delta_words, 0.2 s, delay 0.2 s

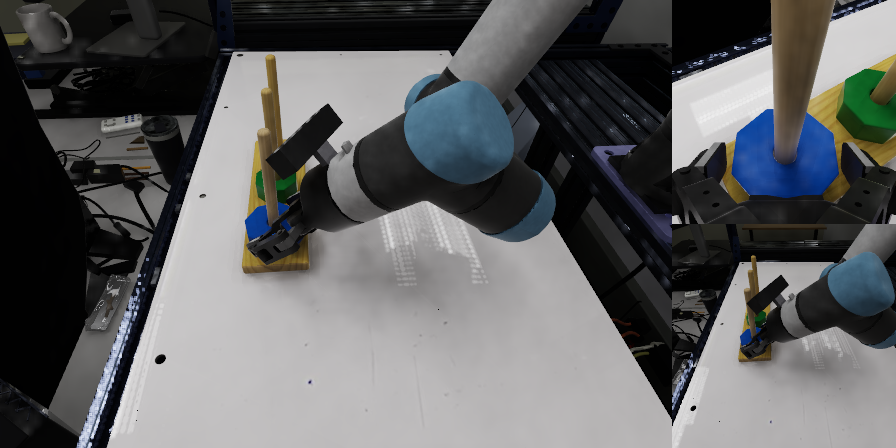R -78 368 351, -63 71 33, 46 0 89, 83. Camera 411, 0 72 69, 100 0 0

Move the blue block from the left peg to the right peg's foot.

R left 4 down 3 away 2 tipaway 0 close 40
